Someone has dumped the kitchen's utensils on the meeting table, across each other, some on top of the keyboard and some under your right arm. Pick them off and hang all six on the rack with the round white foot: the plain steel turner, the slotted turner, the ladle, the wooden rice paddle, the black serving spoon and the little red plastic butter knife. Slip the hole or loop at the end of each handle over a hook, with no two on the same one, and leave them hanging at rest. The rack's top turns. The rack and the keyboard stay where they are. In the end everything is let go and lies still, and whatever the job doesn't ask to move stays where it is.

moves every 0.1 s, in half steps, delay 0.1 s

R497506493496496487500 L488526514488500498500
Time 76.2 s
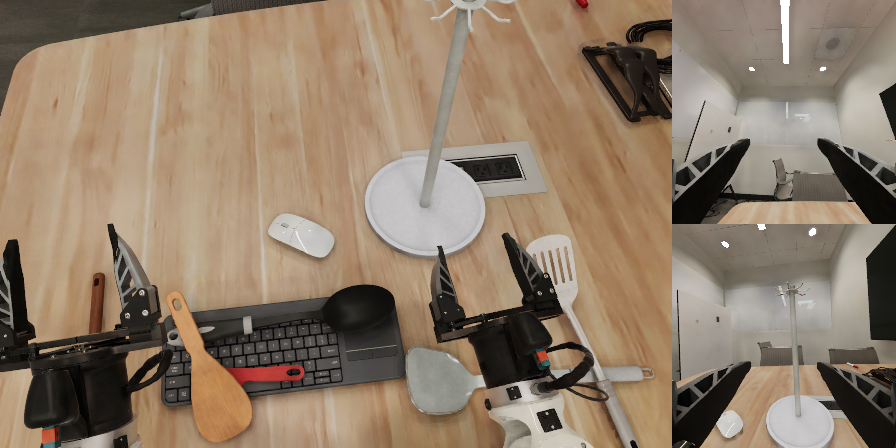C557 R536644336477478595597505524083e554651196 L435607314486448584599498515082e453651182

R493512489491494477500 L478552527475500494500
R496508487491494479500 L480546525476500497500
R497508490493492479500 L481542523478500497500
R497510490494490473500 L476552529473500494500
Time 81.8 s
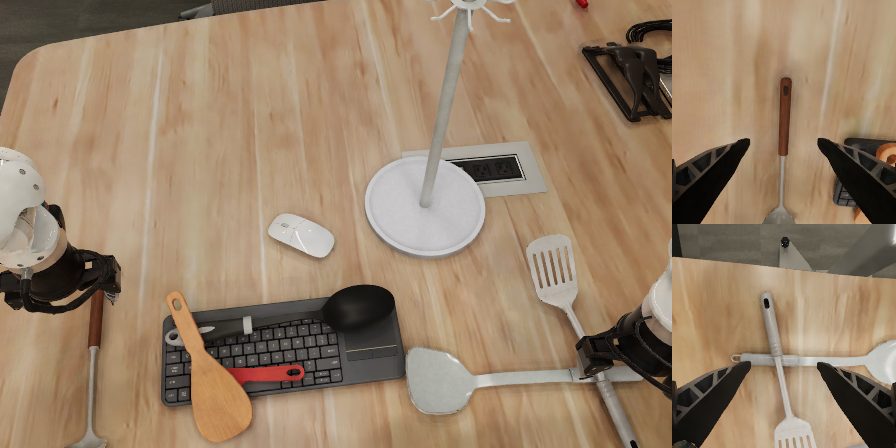C557 R587683309499600495400499494083e623592246 L404687334500600502598500520082e399586264

hold
hold
hold
hold
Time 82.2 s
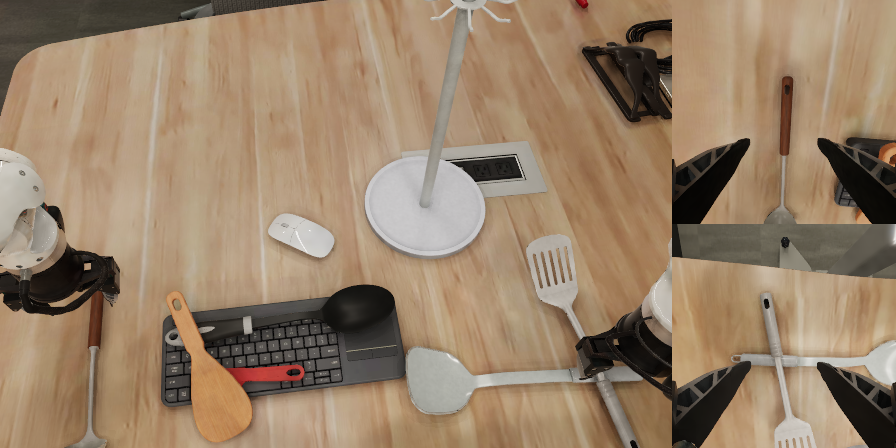C557 R587683309499600495400499493083e623592246 L404687334500600501598500520082e399586265

hold
hold
R505512497512494504460 L503528496498504500460
R507524491523486505460 L505554493498508502460
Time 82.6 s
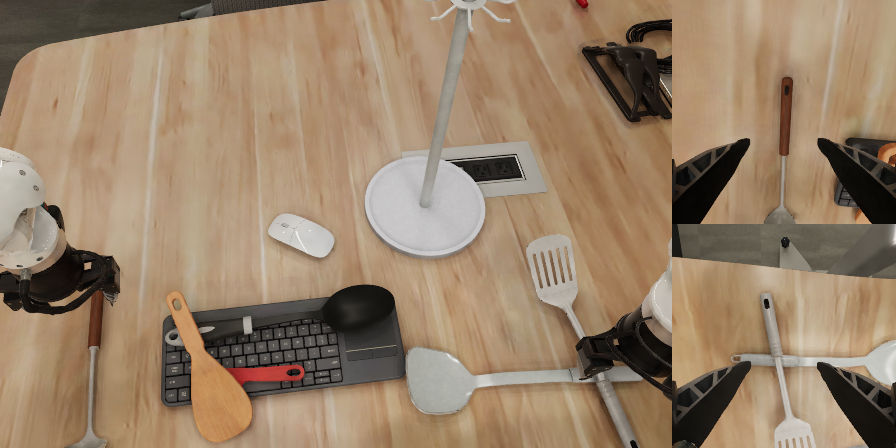C557 R588684310499600497400499492076e623593244 L404688334500600502598500519075e399587265

R507532479525484506474 L503558490498506502471
R505530482527484506493 L501548494498504502490
R503530482523486507500 L498534498
R502530484521486507500 L500526500e514502514
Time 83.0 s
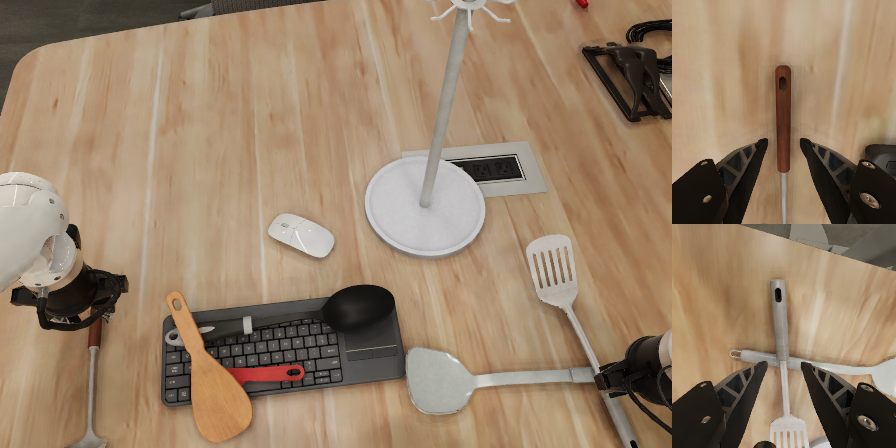C557 R590688308496599516402499481043e624598230 L405697333499600500599501515039e401591267

R501532490514492504500 L498514500500500500461e512492514
R497536490504498503500 L496502499500500500461
R498530498 L496498501500498500476
R500524498 L498500500500500500483
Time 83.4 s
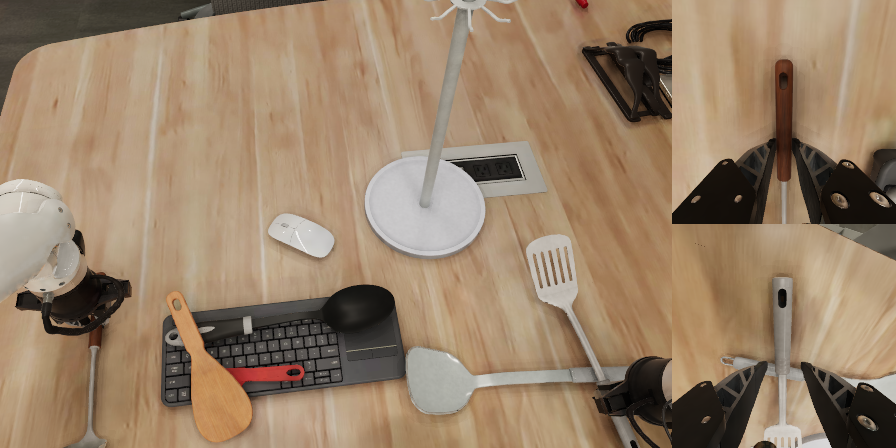C557 R590695307491596526403498474043e623600223 L405701333499600500599501515018e403591269

R500514500500500500460 L498500500500500502483
R498504500500500500460 L500500498500500500483e505492505
R498500500500500500473 Le505492505
R498500500500500500483
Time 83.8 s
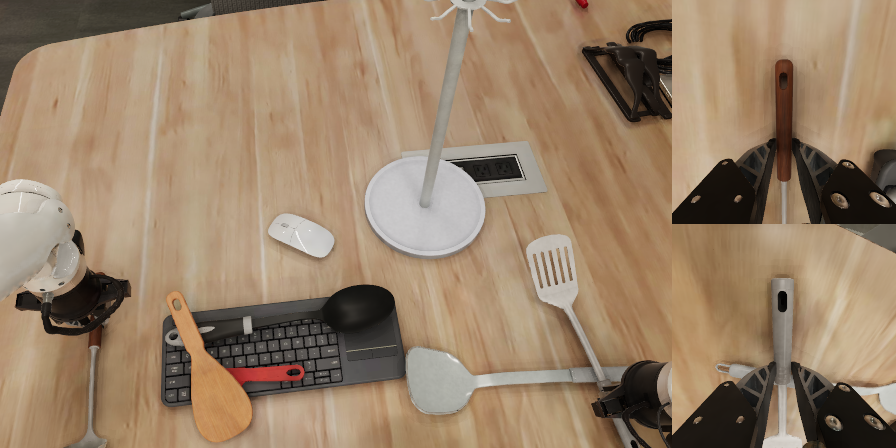C557 R590698307491596526403498474019e623599225 L405701333499600500599501516018e403590270

R498500500500500500483
R498500500500500500483
L500482500
L500462500
L498442502
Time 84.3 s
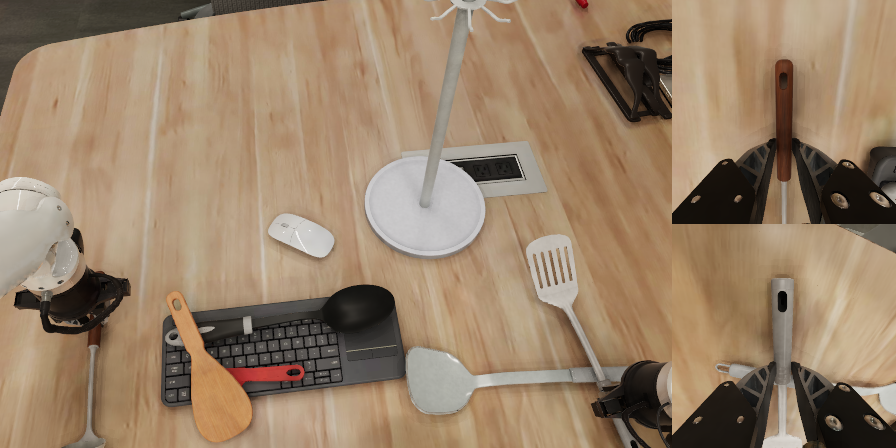C557 R590698307491596526403498474019e623599225 L405698333499600500599501515018e403589269

L498438500
L500460500
R500482500 L500488498e507478505
R500466500 L499500496e513482510
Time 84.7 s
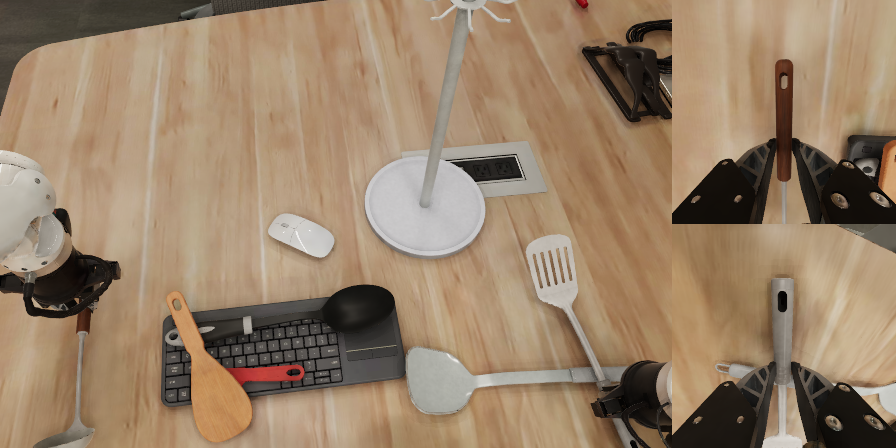C557 R590697307491596525403498474019e623600224 L405689333499600500599501516018e401583267

R501470504
R499476504
R500476500
R502476502
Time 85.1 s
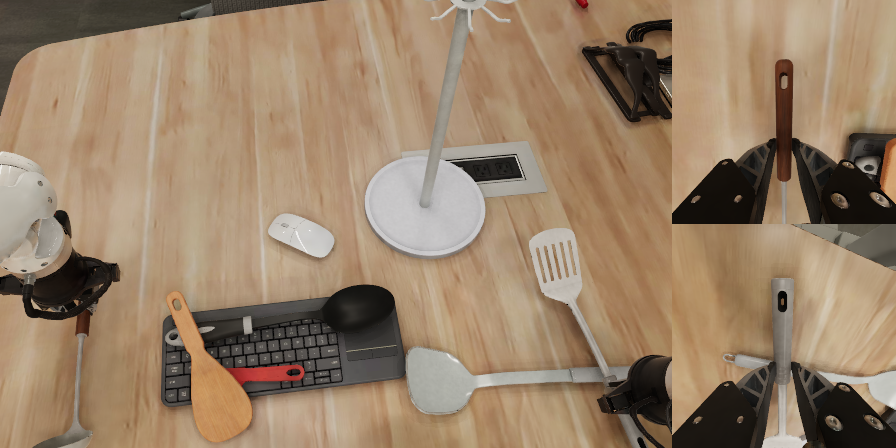C557 R590692306491596525403498474019e622600221 L405689332499600500599501515018e403581268

R502482502 Le513484510
R502484502 Le514482512
R502484502 L496498499
R502484502
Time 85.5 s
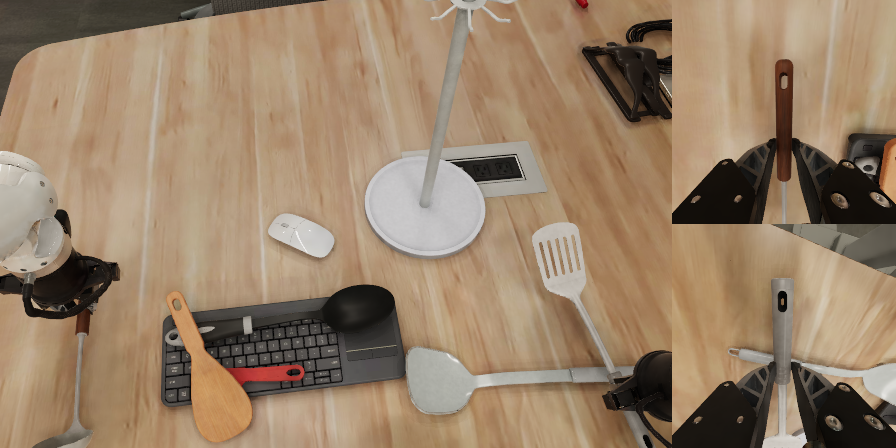C557 R590688307491596525403498474019e622601220 L404689333499600500599501515018e404579269

R502484502
R500488502e502490500
R499494504e502488502 Le515486510
Le513488510
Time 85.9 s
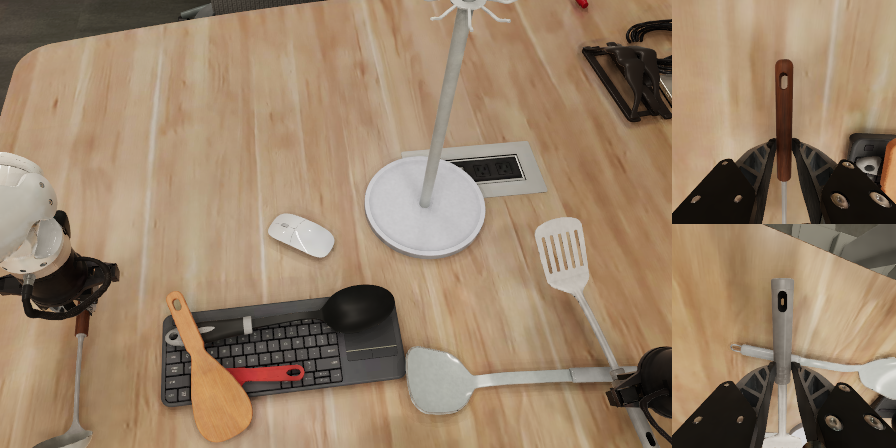C557 R590686307491596526403498474019e622600219 L404689332499600500599501515018e404579269

hold
hold
hold
hold
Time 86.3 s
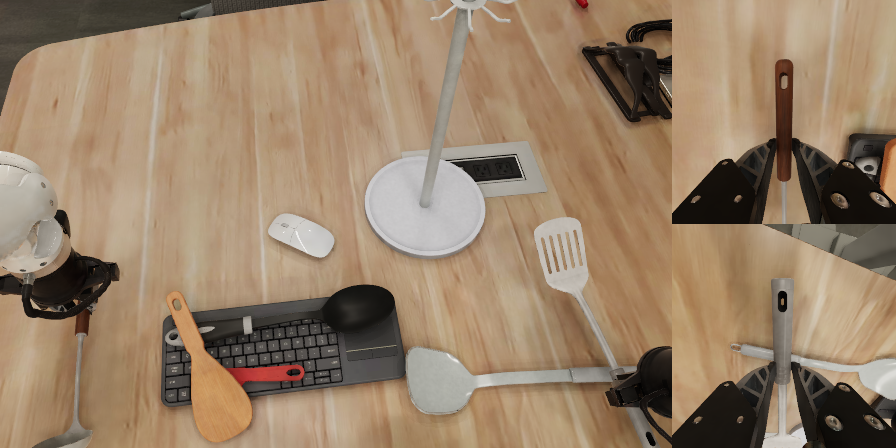C557 R590686307491596526403498474019e622599219 L404689333499600500599501516018e405578270

hold
hold
hold
hold
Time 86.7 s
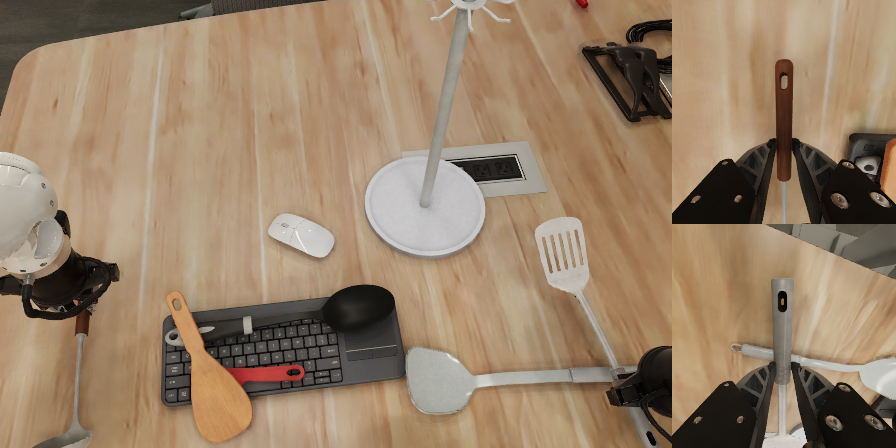C557 R590686307491596526403498474019e622600219 L404689332499600500599501515018e406577270

R489490507501512510490
R480478513499526520490
R477472519499530524490
R477472519499530524490
R477472521499532524490e503494507
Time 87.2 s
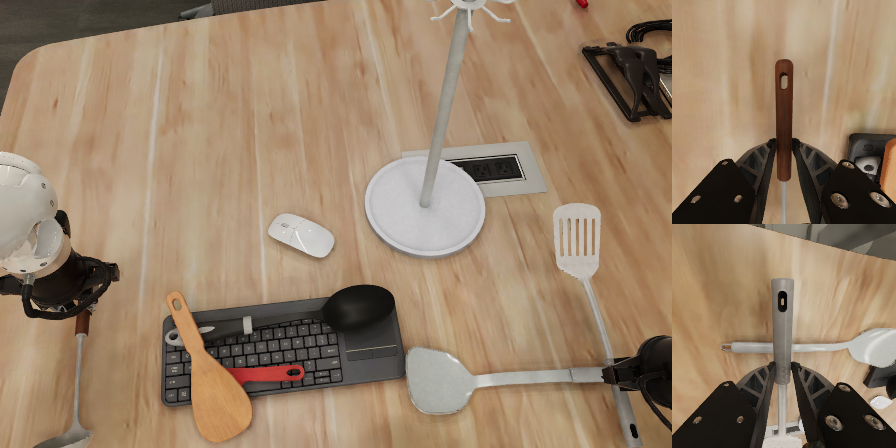C557 R586681309482595527402484492019e622601219 L404689332499600500599501515018e406577270

R479470523497532522490e503488508
R481472520495528522490
R479470521497528522490
R480468525495530522490
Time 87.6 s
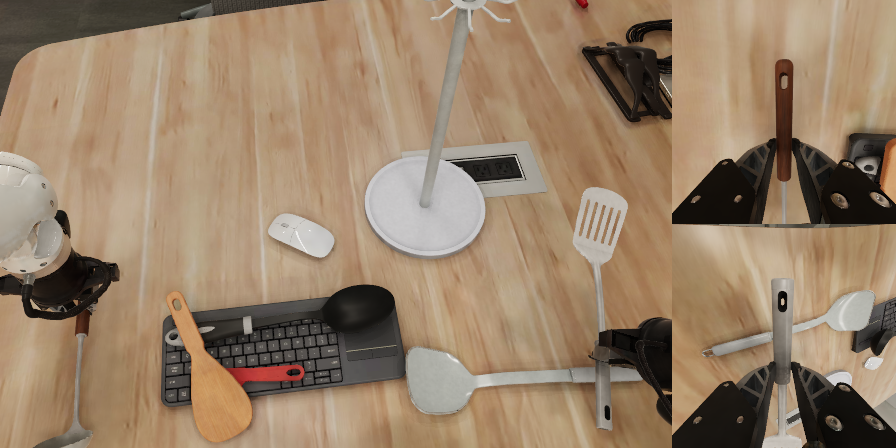C557 R581675314472591529407467516019e622601220 L404689332499600500599501516018e406577270

R478468525495530523490
R482468526495530522490
R482468526493528521490
R480466527493528523490
